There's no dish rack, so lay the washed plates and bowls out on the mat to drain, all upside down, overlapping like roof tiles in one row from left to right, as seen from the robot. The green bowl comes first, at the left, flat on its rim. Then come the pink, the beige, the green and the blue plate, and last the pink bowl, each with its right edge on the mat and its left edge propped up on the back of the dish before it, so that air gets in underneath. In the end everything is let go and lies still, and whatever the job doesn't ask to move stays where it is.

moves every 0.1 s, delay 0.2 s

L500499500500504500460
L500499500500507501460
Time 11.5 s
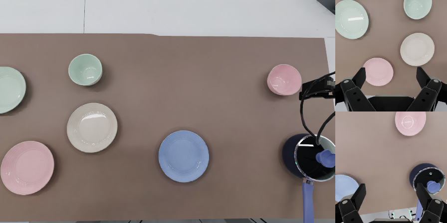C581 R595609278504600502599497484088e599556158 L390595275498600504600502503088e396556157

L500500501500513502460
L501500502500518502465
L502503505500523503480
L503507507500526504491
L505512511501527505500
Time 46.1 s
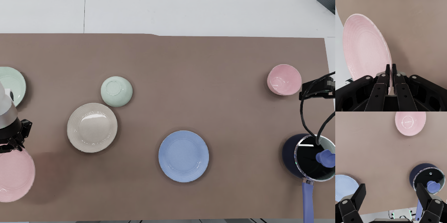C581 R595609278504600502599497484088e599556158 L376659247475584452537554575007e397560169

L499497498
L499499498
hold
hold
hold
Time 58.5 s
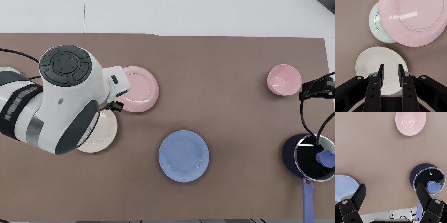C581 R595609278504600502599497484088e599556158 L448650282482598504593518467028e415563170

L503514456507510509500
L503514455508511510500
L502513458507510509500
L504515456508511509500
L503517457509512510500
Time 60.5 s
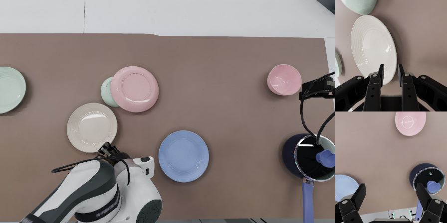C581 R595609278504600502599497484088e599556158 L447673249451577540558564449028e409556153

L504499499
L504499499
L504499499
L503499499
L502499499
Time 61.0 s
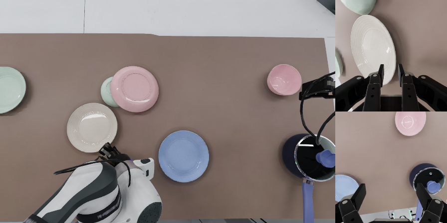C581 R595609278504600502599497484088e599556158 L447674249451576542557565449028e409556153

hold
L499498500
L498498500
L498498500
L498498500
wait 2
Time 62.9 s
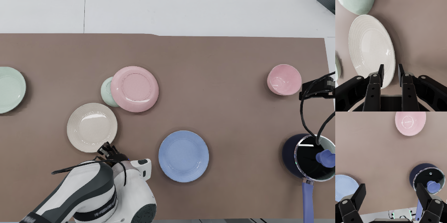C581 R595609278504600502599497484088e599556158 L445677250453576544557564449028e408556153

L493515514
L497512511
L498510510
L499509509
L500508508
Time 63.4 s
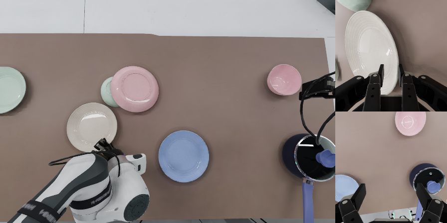C581 R595609278504600502599497484088e599556158 L441681253453577543557564449028e409557156

L500508508
L500508508
L501508508
L502505507
L504503505500500500472
L504500503500500500472
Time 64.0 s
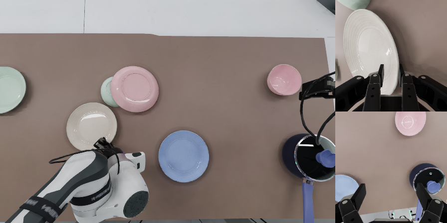C581 R595609278504600502599497484088e599556158 L440683254452577543557564449028e410557157

L502498500500500500473
L501497499500500500487
L499497498500500500492
L499497498500500500492
L498497498500500500492
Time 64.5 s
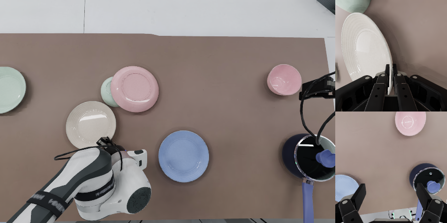C581 R595609278504600502599497484088e599556158 L441684256452576543557564449008e412558159

L498497498
L499497498
L499497498
L499497498
L499492498
L499487498
L499475497499500499492
L499465497497500498493
L499450496494500495493
L500438495491501492493
L499439495491501491492
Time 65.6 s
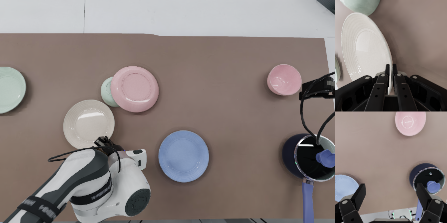C581 R595609278504600502599497484088e599556158 L441678256452577543558564450008e409557156

L498446496492502492493
L497467496494502494493
L498485496495501497493
L499498497496501499493
L500504497496501500493
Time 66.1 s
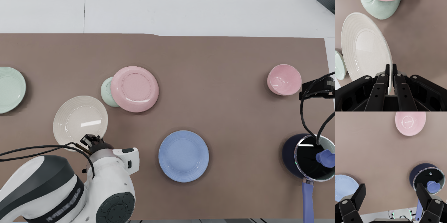C581 R595609278504600502599497484088e599556158 L441658256459583538564555446008e399554147

L500505498496501500493
L500505498496501500493
L500504499497501500493
L500503501
L501502501
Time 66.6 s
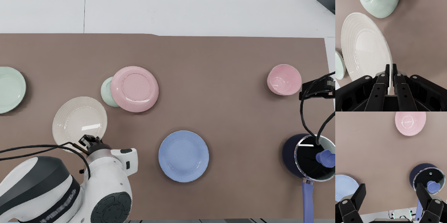C581 R595609278504600502599497484088e599556158 L441658255460584536564554445008e398554146

L502502501
L502501501
L502501502
L502500502
L501499502
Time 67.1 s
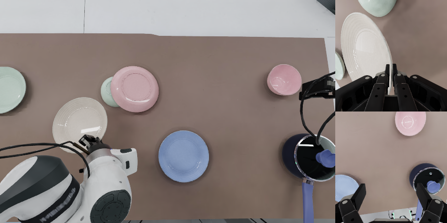C581 R595609278504600502599497484088e599556158 L440659254460585535563553444008e398554146

L501499502
L501499502
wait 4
L502494498498499497493
L503488497496497494493
L506477496493496490493
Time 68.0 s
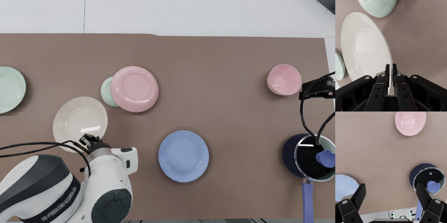C581 R595609278504600502599497484088e599556158 L441659255460585535564553444008e399554146

L505468495490494488493
L507461495488493485493
L508456494487492483493
L510455496487492481493
L512457498486491480493
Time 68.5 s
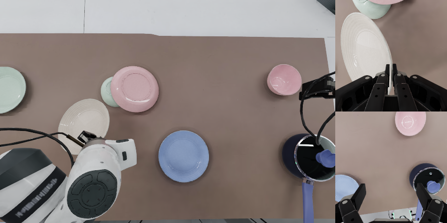C581 R595609278504600502599497484088e599556158 L446652254472593522575536444008e398554147

L515460501487491480493
L517463505487491480493
L519468511487491480493
L521473516487491480493
L523477521488491480493
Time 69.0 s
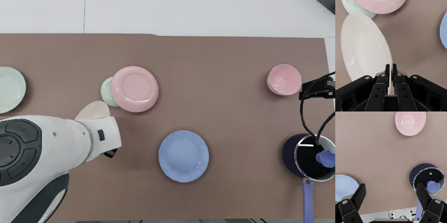C581 R595609278504600502599497484088e599556158 L453636254498600503587503451008e397555148

L525480524489492480493
L526481527489492480493
L526482528490492479493
L525484531490491479493
L525486532491491479493
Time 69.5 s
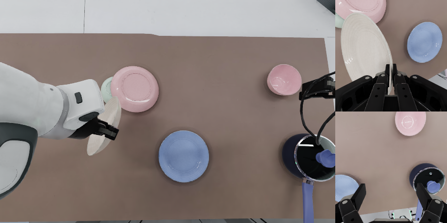C581 R595609278504600502599497484088e599556158 L464627261529595490588470464008e402556156

L525488534491491479493
L525490535492492478493
L525493537493492478493
L524495538494492478493
L524499539494492478493
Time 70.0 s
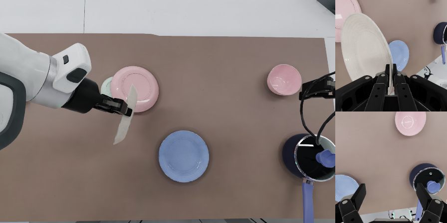C581 R595609278504600502599497484088e599556158 L476622274558580486578440479008e408560167

L524501539495492477493
L524505539495492477493
L523508540496492477493
L516506528497494484493
L515510528498494484493
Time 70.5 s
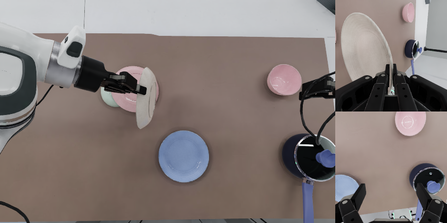C581 R595609278504600502599497484088e599556158 L486622289582557490556418493008e412566178

L516512530499493482493
L513509524500494486493
L512519524500494486493
L512523525500494484493
L511521523500494485493
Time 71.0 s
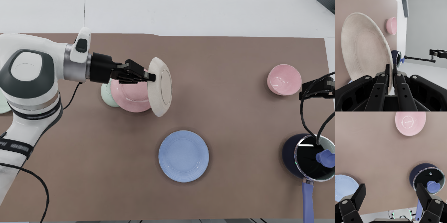C581 R595609278504600502599497484088e599556158 L492627299593537496537407499008e415572187

L509529521500494486493
L508534518501494486493
L506525513501496489493
L504523507501497491493
L503519503500498493493
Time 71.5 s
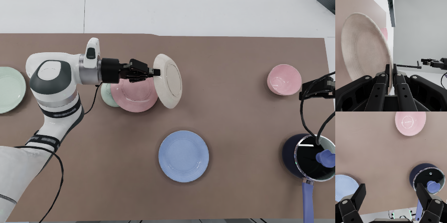C581 R595609278504600502599497484088e599556158 L495639308598518504518402501008e416580195

L502512500500499495493
L502509498500500496493
L500505497500501498514
L498501496500501500508
L491503496500501507522
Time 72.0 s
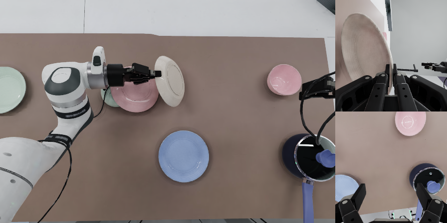C581 R595609278504600502599497484088e599556158 L496647310599512507512401501008e416584199

L485506495499501514514
L481511493499501520528
L480512492497501524517
L484511491496500525528
L488511490496500526517
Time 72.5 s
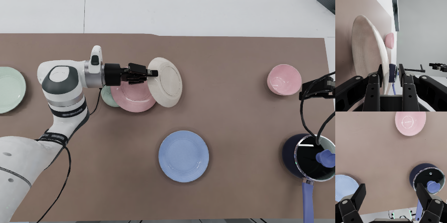C581 R595609278504600502599497484088e599556158 L491652311597522507522402500036e416584199

L492514490496500526529
L493516491496499526517
L496518492496499526529
L497519493497499526518
L496518494497499526514
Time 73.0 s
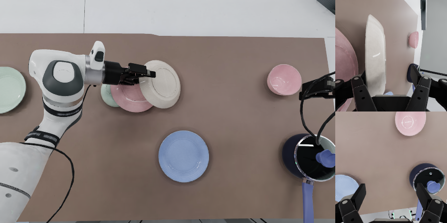C581 R595609278504600502599497484088e599556158 L488658310587550505550413502072e419582196

L493518495497498526500
L488512496498498519500
L485507498498498512500
L481502498498498507500
L478500498498498506500
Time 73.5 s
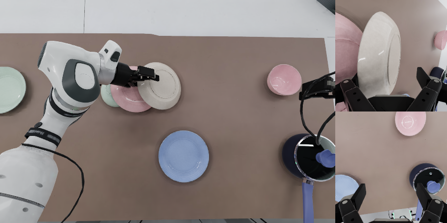C581 R595609278504600502599497484088e599556158 L488665308571570504570429503088e424581193

L479496496498499505500
L480492494498499504500
L478483491497499507500
L475475490497500511500
L477460489496500517500
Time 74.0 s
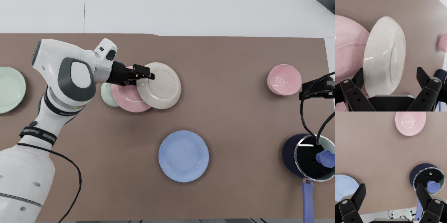C581 R595609278504600502599497484088e599556158 L483665310568573506573431503088e424581193

L480448488496499521500
L486442489496498525500
L491441490497498527500
L493459492498498520500
L493478495498497513500
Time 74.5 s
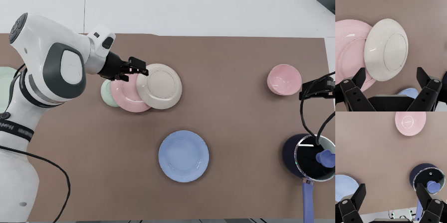C581 R595609278504600502599497484088e599556158 L477651309552585503585448503088e423578190

L490494497498497508500
L487503497498497506500
L488503498498497506500
L489502497498497505500
L493500497499498504500
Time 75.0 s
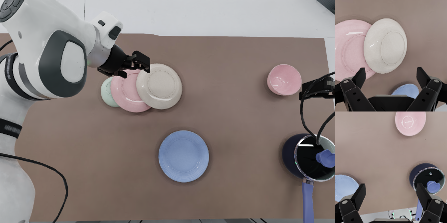C581 R595609278504600502599497484088e599556158 L477643308543590503590457503088e425577189

L497499498500499503500
L499499498
hold
hold
hold
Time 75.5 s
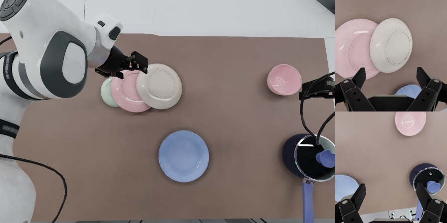C581 R595609278504600502599497484088e599556158 L475643308539592503592461506088e425577189

hold
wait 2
L497498498499502502460
L495498498499504505460
L487497496499508510460
L480497496500510514460
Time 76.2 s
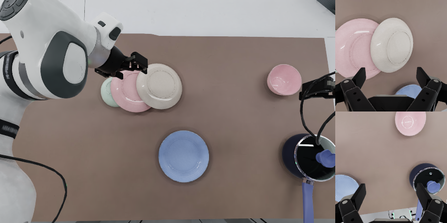C581 R595609278504600502599497484088e599556158 L475643307537593502593463505080e425577188

L469500496501512516470
L461503495502514517482
L466505496502513514495
L465506493502513513500
L462506490502513512500
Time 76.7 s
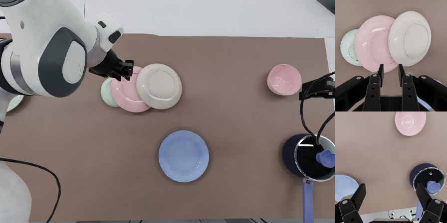C581 R595609278504600502599497484088e599556158 L464642305519598499598481495029e425577188

L457507486501513512500
L468506486501510508500
L467505484501510506500
L465506484502511507500
L459508482502512508500
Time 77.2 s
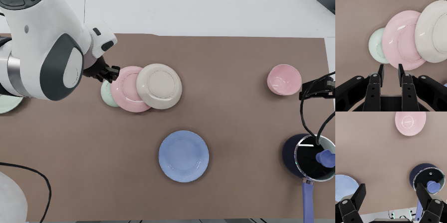C581 R595609278504600502599497484088e599556158 L450644303501600499599499484029e425575186

L469507484502510505500
L468508483502510504500
L465509483502510505500
L460511482503511506500
L470509483502510504500
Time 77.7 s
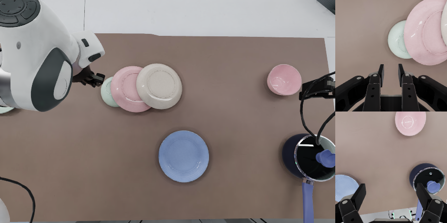C581 R595609278504600502599497484088e599556158 L435646301489599502596511476029e422571181

L470509482502510504500
L468509482502510504500
L463511482503511505500
L472509484502510503500
L471510483503510503500
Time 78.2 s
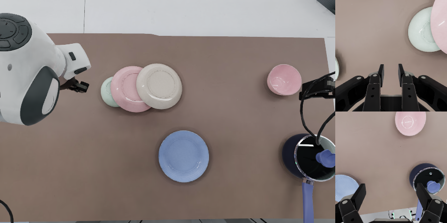C581 R595609278504600502599497484088e599556158 L420649298479598506593522469029e418566176

L469510483503510504500
L464511483503511505500
L474510484502510502500
L473510484503510502500
L470510485503510503500
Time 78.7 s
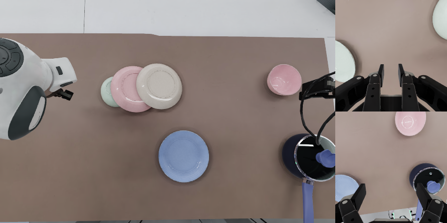C581 R595609278504600502599497484088e599556158 L404653295470595511587532464029e412562171

L465512485504511504500
L474510486503509502500
L474511486503509501500
L471511487504509502500
L465512487504510503500
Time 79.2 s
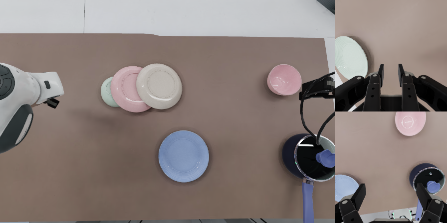C581 R595609278504600502599497484088e599556158 L390656292463591517581541458029e407560167

L473510488504508502500
L473511487504508502500
L472512488505508502500
L467514489505508503500
L476512490505507501500
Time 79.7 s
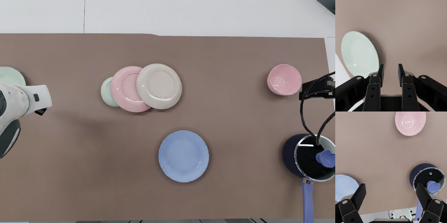C581 R595609278504600502599497484088e599556158 L376660290457587523574549453029e402558165

L475513490505507502500
L476513492506507502500
L477514493506507502500
L479514493505506501500
L486511495504505500500
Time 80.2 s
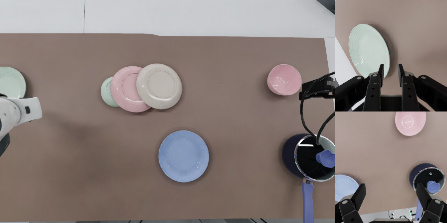C581 R595609278504600502599497484088e599556158 L363666288453582532566557451029e398558164

L490511498503504501500
L493510501503504501500
L494511502503504502500
L494512503503503502500
L494513504503503502500
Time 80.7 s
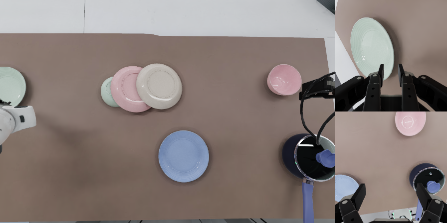C581 R595609278504600502599497484088e599556158 L356669286452580538561561449029e397558164

L495513504502502501500
L495513505502502501500
L495512504502502501500
L496509504
L498506504
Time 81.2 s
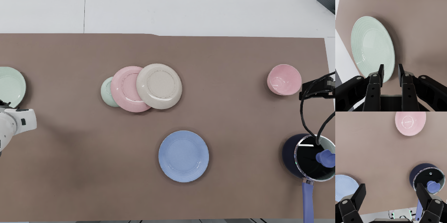C581 R595609278504600502599497484088e599556158 L354672286451577541559563449029e398559166

L500504504
L500503504
L500503504
L500503504
L500503503
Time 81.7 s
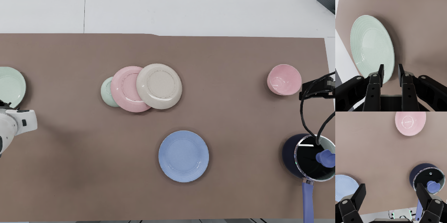C581 R595609278504600502599497484088e599556158 L353673286451577541558564449029e399559168

L500502503
L500501502
L500499502
L500498502
L500498502
